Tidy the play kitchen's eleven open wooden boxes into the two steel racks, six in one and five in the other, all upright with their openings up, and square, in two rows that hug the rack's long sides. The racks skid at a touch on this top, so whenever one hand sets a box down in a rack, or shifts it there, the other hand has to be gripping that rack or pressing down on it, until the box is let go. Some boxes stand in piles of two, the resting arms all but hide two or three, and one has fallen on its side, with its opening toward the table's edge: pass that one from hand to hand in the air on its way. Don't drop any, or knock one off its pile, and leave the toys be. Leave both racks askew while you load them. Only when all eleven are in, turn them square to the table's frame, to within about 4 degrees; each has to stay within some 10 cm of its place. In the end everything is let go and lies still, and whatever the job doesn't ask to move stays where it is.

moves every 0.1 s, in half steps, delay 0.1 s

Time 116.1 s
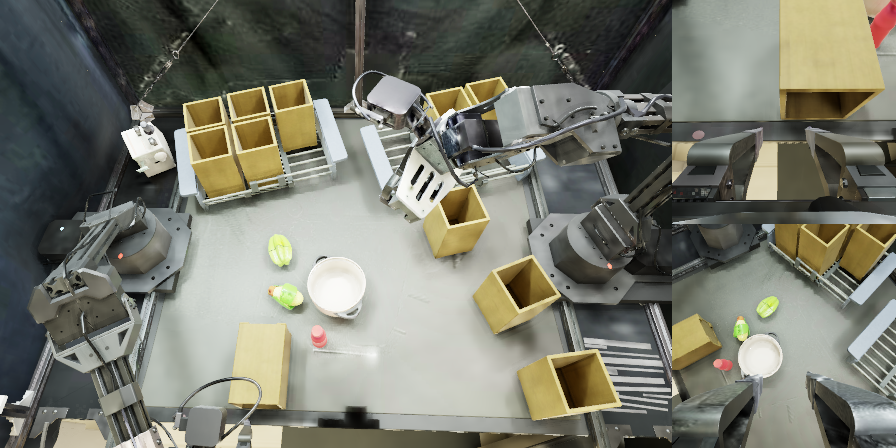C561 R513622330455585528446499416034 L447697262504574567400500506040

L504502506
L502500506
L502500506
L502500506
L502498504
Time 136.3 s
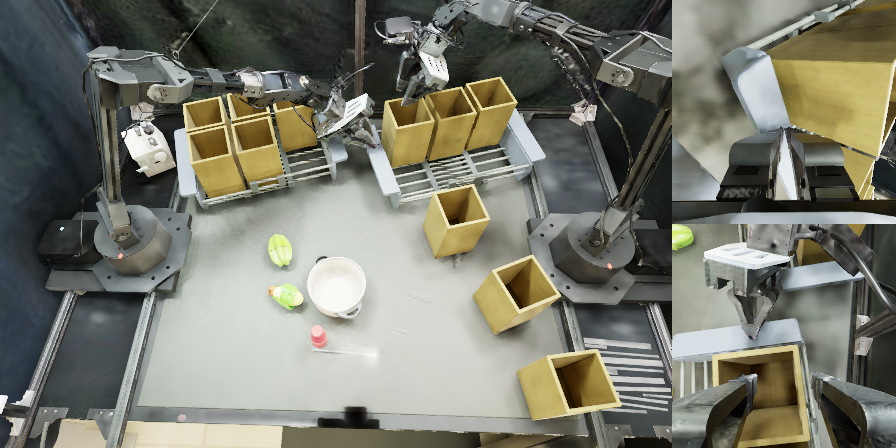C561 R531660414452588493502493400044 L517686405572569493431572511000

R517470399491554480500 L482538495498502508505
R519478401493556480500 L482538495498502510506
R521484403493556480500 L482538495498502510506
R521490403491554480500 L480540495498502510505
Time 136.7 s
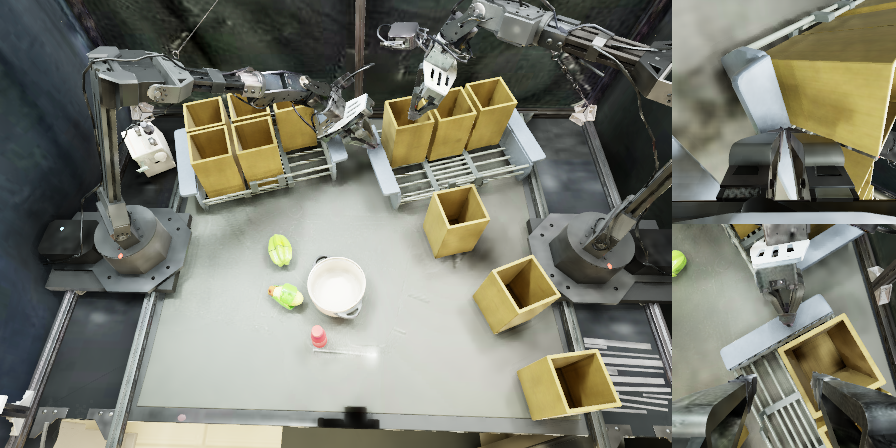C561 R535656395465593503459487410044 L517686405572569493431572510000

R523498403491554480500 L482538495498502508505
R523502403491556480500 L482538495498502508505
R523510401489556478500 L482536497498502508505
R525516401489554478500 L482536495498502508505
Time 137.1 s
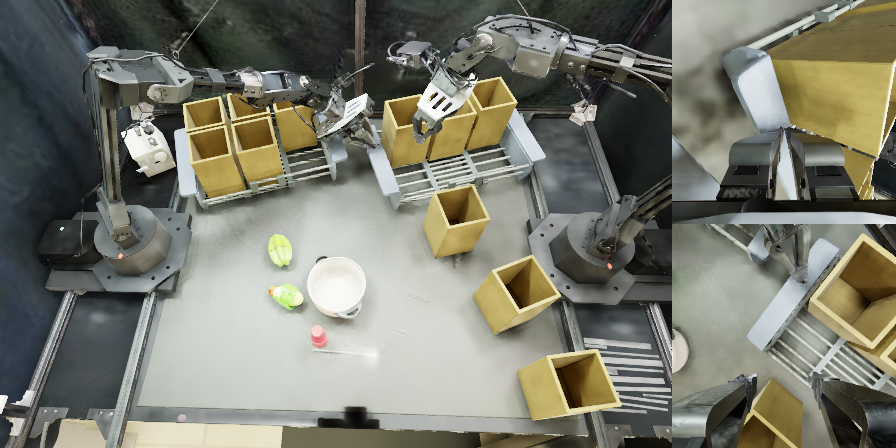C561 R538656379476597506430487430044 L517686405572569493431572511000

R525520403489554478500 L482538495498502510506
R525522403489554478500 L482538495498502508506
R526528405489554478500 L482538495498502508505
R524532407489554478500 L480538497498502508505
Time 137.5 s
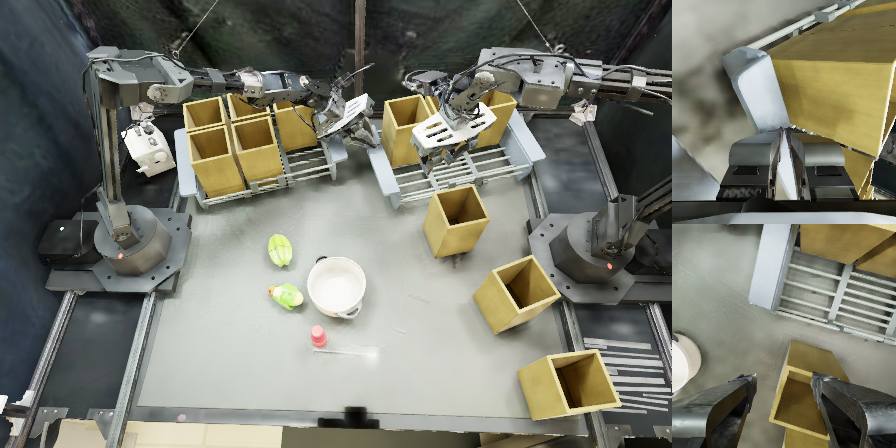C561 R542660362491600503408493462044 L517686405572569493432572511000

R519546431493538482500 L482540495498502510505
R514560457497522488500 L482540493498504510505
R505546482500510494500 L482538495498502510505
R502526492 L480540495498502510506
